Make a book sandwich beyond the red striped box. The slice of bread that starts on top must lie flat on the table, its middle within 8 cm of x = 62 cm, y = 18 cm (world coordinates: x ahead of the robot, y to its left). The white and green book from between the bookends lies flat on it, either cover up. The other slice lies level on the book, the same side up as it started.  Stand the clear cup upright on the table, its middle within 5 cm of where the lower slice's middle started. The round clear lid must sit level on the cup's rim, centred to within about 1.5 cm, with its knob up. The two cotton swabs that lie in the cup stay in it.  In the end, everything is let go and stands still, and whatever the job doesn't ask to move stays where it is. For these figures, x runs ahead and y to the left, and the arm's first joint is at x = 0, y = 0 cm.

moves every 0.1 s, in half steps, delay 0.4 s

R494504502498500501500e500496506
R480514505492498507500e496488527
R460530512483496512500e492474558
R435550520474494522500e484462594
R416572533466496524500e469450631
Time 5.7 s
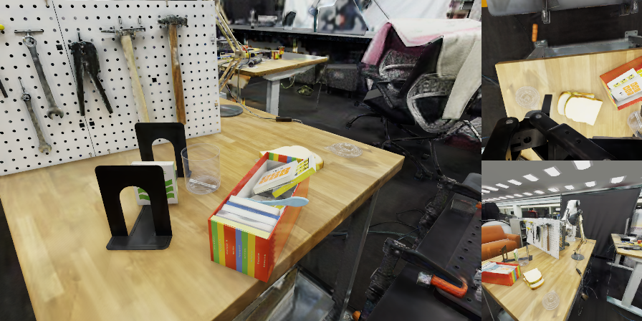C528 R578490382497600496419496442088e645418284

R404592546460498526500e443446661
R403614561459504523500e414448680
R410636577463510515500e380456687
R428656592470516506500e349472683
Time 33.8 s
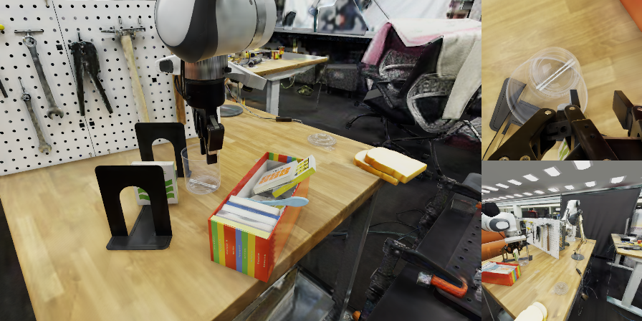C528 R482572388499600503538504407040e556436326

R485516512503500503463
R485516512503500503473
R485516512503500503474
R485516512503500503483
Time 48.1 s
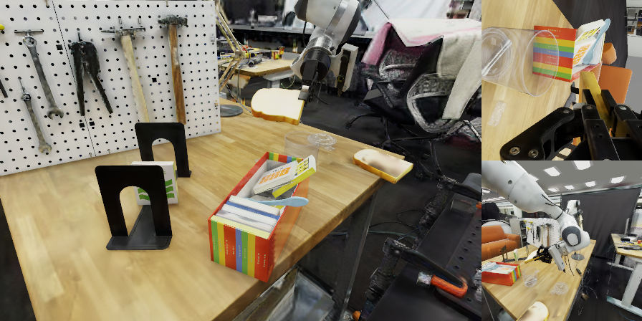C528 R535551426464543417487410458014e584462384

R435594397502474495490
R460608376501478496490
R474612369503482497490
R497606399502484499490
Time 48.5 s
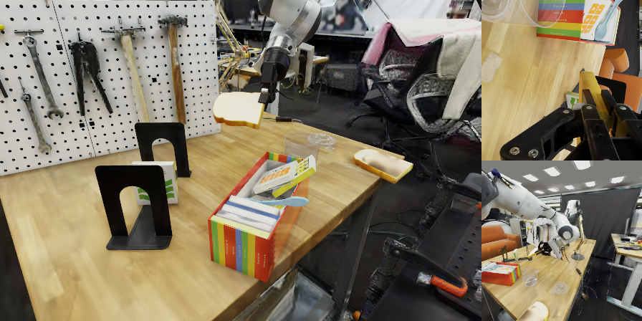C528 R512555427472549418487413452014e577476385

R515594432503488501490
R522568467501490502490
R525554485501492504490
R518536492499492504490
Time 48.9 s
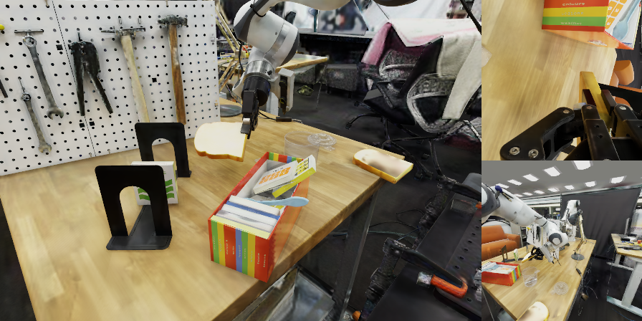C528 R502571412479551416487414451014e569480380

R514526491499490504490
R511518490499490504490
R508514491499490504490
R508514491500490506490
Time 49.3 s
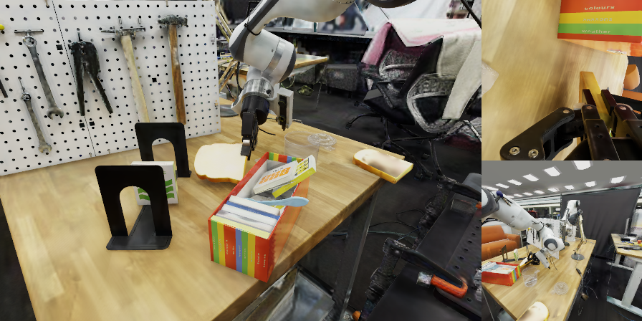C528 R503581407481551416486414451014e566481378

R508514491500490506490
R508512491499490504490
R506510492501492502490
R504502492500494500490
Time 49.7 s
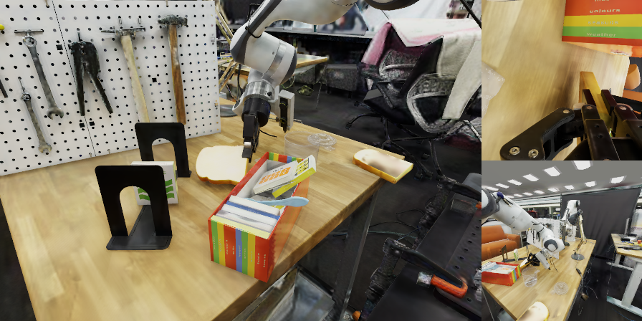C528 R503582407480551416486414451014e566482378

R502496495
R501494497
R502494499
R503496501
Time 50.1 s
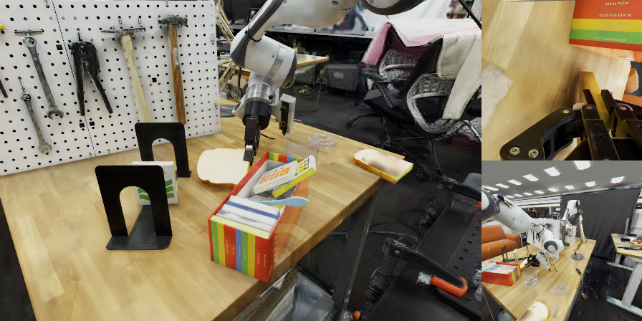C528 R504584406481551416490414450014e566483378

hold
hold
hold
hold
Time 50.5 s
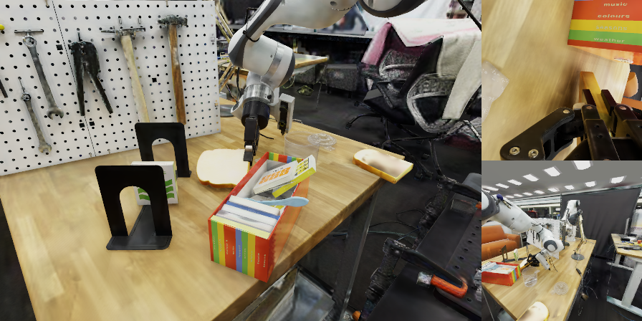C528 R504584406483551416491414449014e565483377

R500502500498500501514
R500502500498500501513
R500504500498500501540
R499504503500502500532
R499504503500502500540
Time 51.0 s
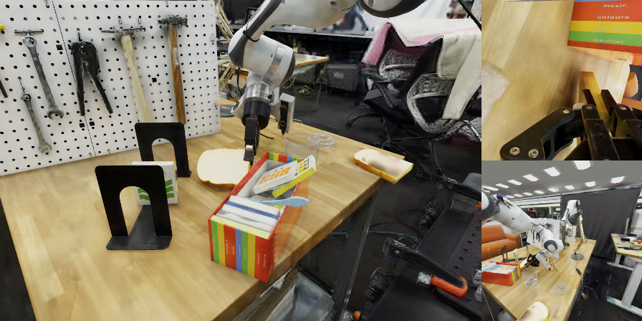C528 R504584406483551416490414449014e565483377

R497504503500500500540
R500500519500500500531
R503498535500500500522
R507488546500502500512
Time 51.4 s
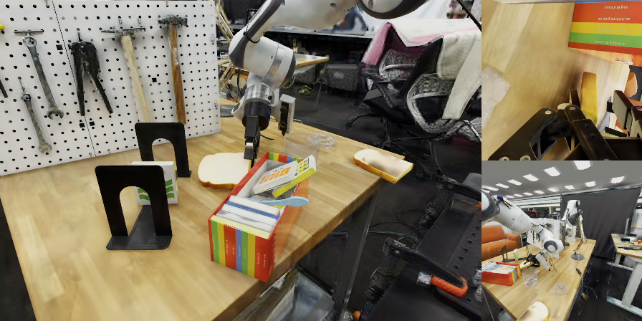C528 R505584405483551416490414450045e565484377

R509480552
R502446537503502497500
R494416521507500496500
R466404482525496492500
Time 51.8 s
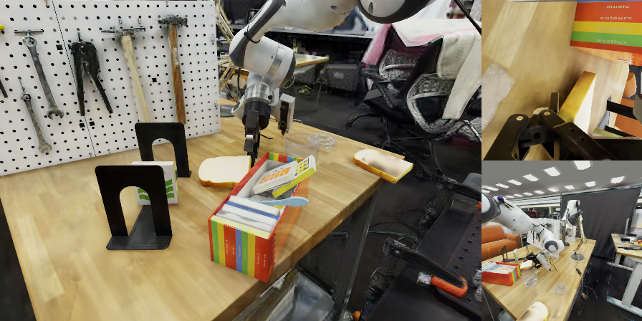C528 R505584407483551416492414450079e566485378

R464418470526494491500
R448418435543492489500
R431424405561490487500
R421422381576486489500
